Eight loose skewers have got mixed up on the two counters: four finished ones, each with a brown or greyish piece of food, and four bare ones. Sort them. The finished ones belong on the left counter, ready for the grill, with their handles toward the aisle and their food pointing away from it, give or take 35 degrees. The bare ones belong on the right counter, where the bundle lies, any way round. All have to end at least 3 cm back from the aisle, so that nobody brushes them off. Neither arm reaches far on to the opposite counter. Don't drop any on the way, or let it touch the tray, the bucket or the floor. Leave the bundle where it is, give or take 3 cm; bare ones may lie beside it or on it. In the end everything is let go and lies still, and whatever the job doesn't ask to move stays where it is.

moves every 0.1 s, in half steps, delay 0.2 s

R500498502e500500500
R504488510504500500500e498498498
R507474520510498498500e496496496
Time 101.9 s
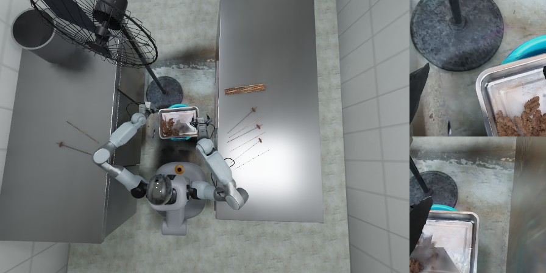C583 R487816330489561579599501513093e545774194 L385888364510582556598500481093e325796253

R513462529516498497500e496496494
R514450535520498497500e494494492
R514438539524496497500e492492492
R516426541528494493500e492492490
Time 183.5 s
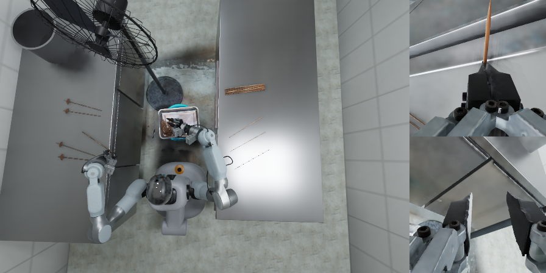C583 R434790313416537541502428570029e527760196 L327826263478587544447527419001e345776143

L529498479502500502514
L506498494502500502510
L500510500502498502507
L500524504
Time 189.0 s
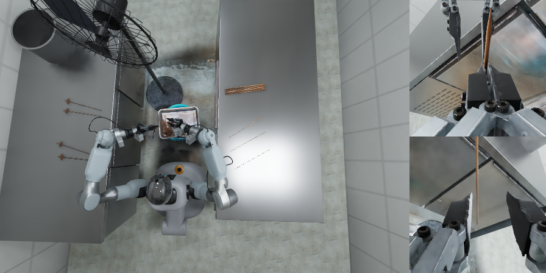C583 R434790313416537541502428570029e527760196 L425783301590532529497572431002e330763194

L514496509500500498500e487508515
L512494507
L510496508500500496500
L510494506
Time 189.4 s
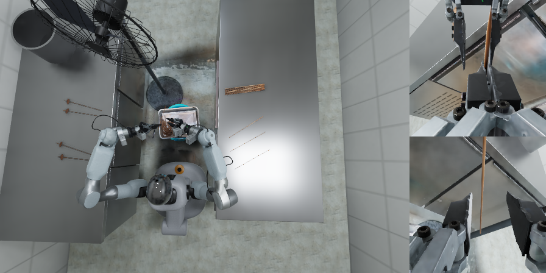C583 R434790313416537541502428570029e527760196 L428783303590532529497572431002e330763197

L508496504
L506498504
L502500502e492506506
Le492506504
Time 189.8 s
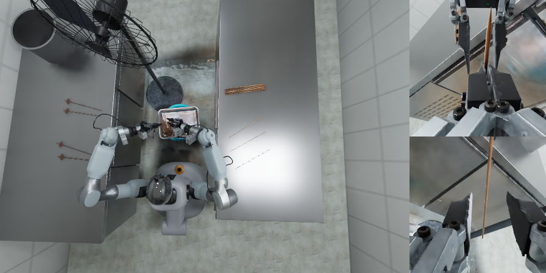C583 R434790313416537541502428570029e527760196 L430782304591531529498572431002e330763199

L498496500
L496498502
L496498502
hold
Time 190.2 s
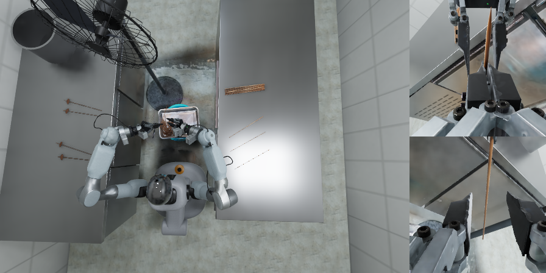C583 R434790313416537541502428570029e527760196 L430782304590531529497572431002e330764199

hold
hold
R484506507500500500495
R469512515500500500495
R465516514
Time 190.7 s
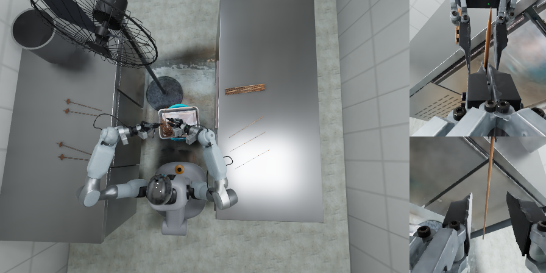C583 R433790313416536541503428570028e526760197 L430782304591531529498572431002e329764199

R476510509
R482508507498498500491
R482506507500500500494
R484504507500500500494
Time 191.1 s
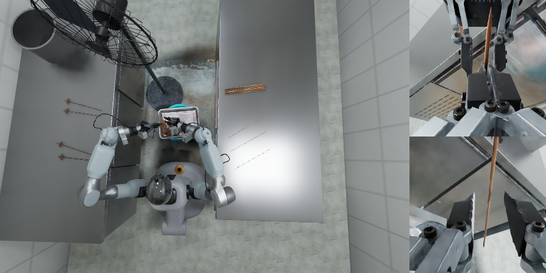C583 R428792316416537541502429570024e524758200 L430782304591531529498572431002e329764199

R486504505
R488506507
R486504507
R486502505
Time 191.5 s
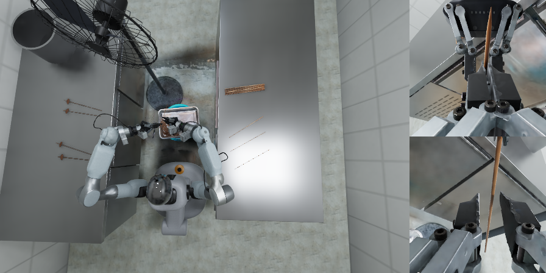C583 R425794317416537540502429571017e522758202 L430782304591531529498572431002e329764199

R492500502502500500494
R496498502502500500494
R498500500500500500491
R498500500500500500493
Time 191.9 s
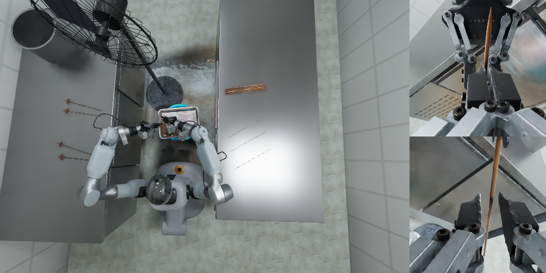C583 R424794318416537541503429570014e521757203 L430782304591531529498572431002e329764199

R500500498500498500494
hold
hold
hold
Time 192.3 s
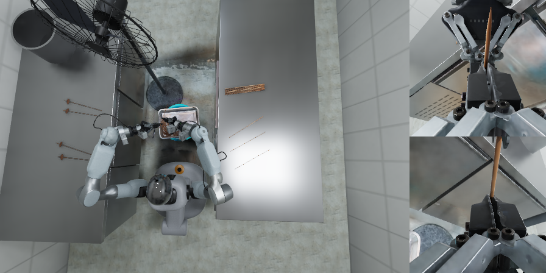C583 R424794318416537541503429570002e521757203 L430782304591531529498572431002e329764199

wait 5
L500500500500500498515
L500500500500500498515
L500500500500500500511
L502502496
hold
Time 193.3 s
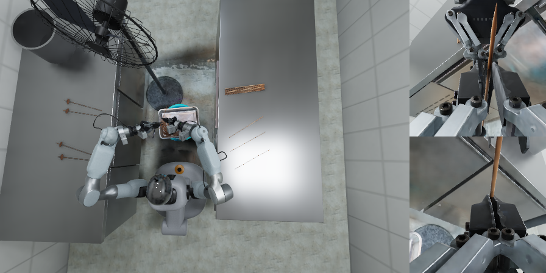C583 R424794317416537540502429570002e521757203 L430782304591530530499572431014e329764199

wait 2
R526498497 L488496493500500500509
R552494492 L474492491500500500509
R568496495500502498500 L470488493500500500515
R572502499500504494500 L472488495500500500511
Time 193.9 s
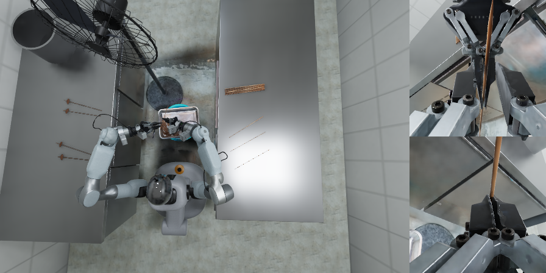C583 R427794317416537540502429570002e522758202 L429782303591530529498572431019e328764199

R572500501502504492500 L474488495500500498507
R572500503503506486500 L474490497500498498510
R574502503503508480500 L474490497500498500509
R572502503503508478500 L476488495500500500506
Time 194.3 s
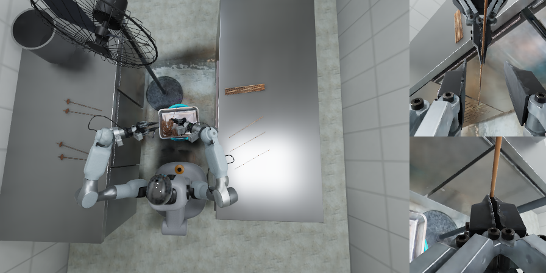C583 R441795316419542541499429570002e527760198 L424780301591530529498572431033e326766197

R574502505503510476500 L484492499
R576502505503512472500 L492496502
R560500505503510478500 L496498502
R560500505501510478500e493496486 L498498502
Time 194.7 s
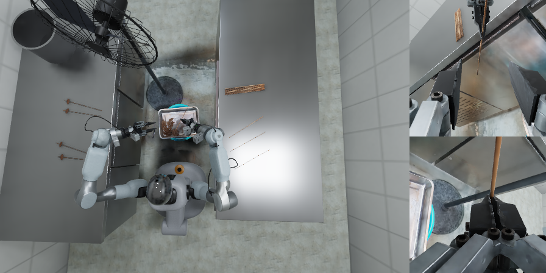C583 R458797317432556547489429569002e526759192 L420779300591531528497572431040e324767195

R570506503499512474500e489496485 L498498500
R560498503501510478500
R562500503501510478500
R572506503499512476500
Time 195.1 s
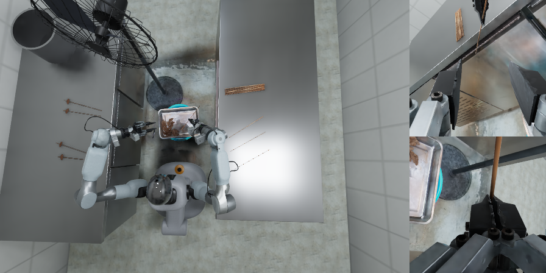C583 R469799317445566551483431570002e524758189 L420779300591530529498572431040e324768195

R566504503499512478500
R564504505499512478500
R570506505497512476500
R568504503497512478500
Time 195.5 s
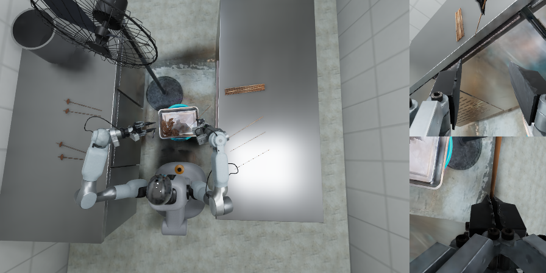C583 R484801318463575554476435572002e519756187 L420779300591530529498572431040e324768195

R568506505495512480500
R572510505493512478500
R570510507495512478500
R568510509493510480500
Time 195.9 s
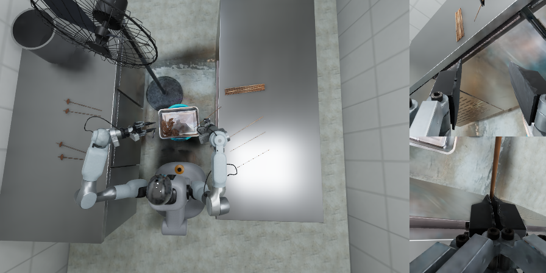C583 R499803318480582554471443577002e514754188 L420779300591530529498572431040e324768195

R572514509491510480500
R572514509491512480500
R570514507489512479500
R570514509489510477500
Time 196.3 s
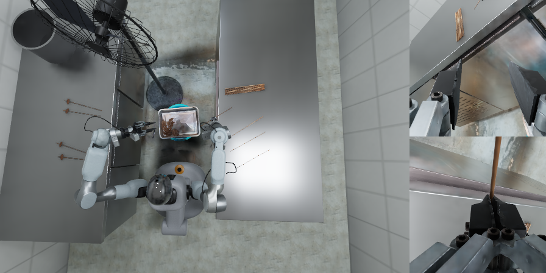C583 R514806320497587550469452582002e511753193 L420779300591530529498572431040e324768195

R570514511489510479500e496500542
R570514511487510481500e500504546
R570514511487508481500
R568514511487508479500
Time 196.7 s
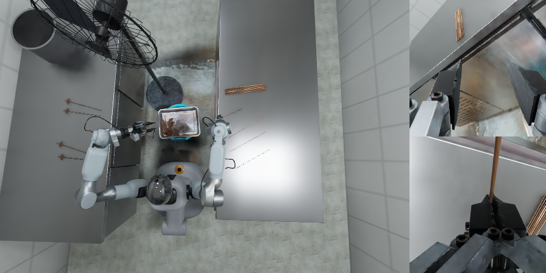C583 R527808321513590542469463588002e508752200 L420779300591530529498572431040e324768195

R568514509485508479500
R570514509483508481500
R568514511485508481500
R568512511487506481500
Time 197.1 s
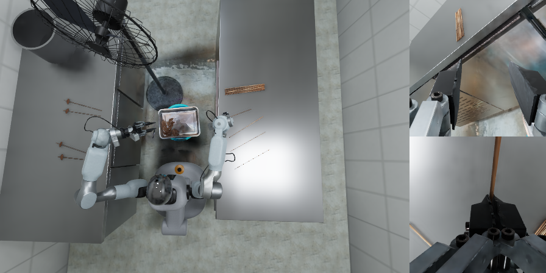C583 R541812323528591531469478592002e506753210 L420779300591530529498572431040e324768195

R570514509485504483500
R574516509485506483500
R544510508492504490500
R542514506494502494500
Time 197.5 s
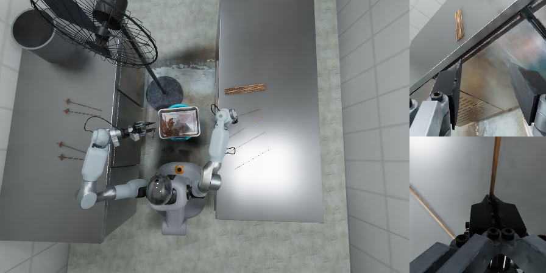C583 R557815325542589519471494596002e505756222 L420779300591530529498572431040e324768195

R558518509494502494500
R568528509494504494500
R556534507
R544540506
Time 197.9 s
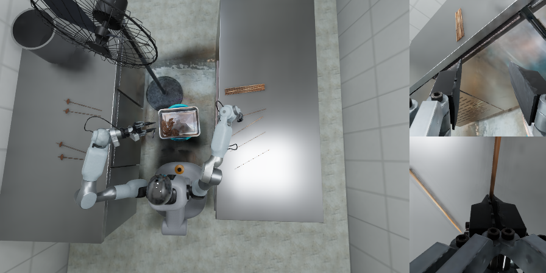C583 R566818326546587515472498596002e507759228 L420779300591530529498572431040e324768195

R526540501
R510538496
R500522498498500500512
R500510496498500500512
